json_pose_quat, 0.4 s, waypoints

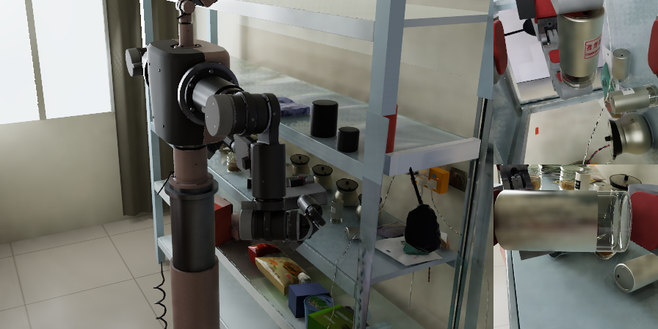R 371 69 137, 29 95 -13, 96 -28 8, 66. L 341 107 138, 8 -99 -11, 17 12 -98, 106. Base. Camera -513 -1553 869, 38 86 -34, 91 -41 0
{"right": {"position": [0.371, 0.069, 0.137], "rotation": [0.370, -0.587, -0.471, -0.544], "gripper": 0.066}, "left": {"position": [0.341, 0.107, 0.138], "rotation": [0.088, 0.039, 0.745, -0.660], "gripper": 0.106}, "base": [0.000, 0.000, 0.000]}

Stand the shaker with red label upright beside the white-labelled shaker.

{"right": {"position": [0.368, 0.069, 0.138], "rotation": [0.369, -0.588, -0.471, -0.544], "gripper": 0.014}, "left": {"rotation": [0.084, 0.041, 0.745, -0.660]}}
